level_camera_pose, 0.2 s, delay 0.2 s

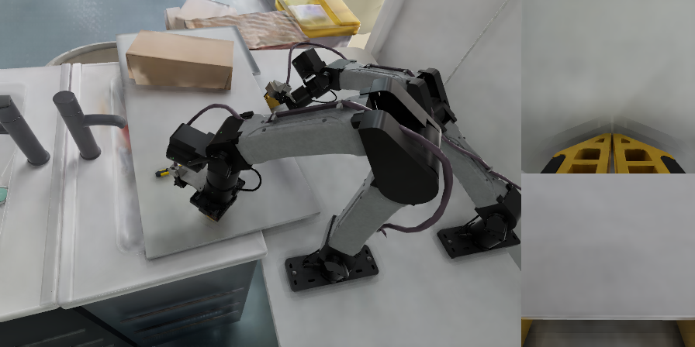R 99 651 669, -76 59 -28, -33 2 94, 94. L -37 607 332, -14 99 5, 51 3 86, 0. Camera 663, 9 81 58, 99 -11 0
R525663417424559472467502594094 L491652333486599505551503586000

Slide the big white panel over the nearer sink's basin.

R517659409423554467460500592094 L489654331491600505549500587000
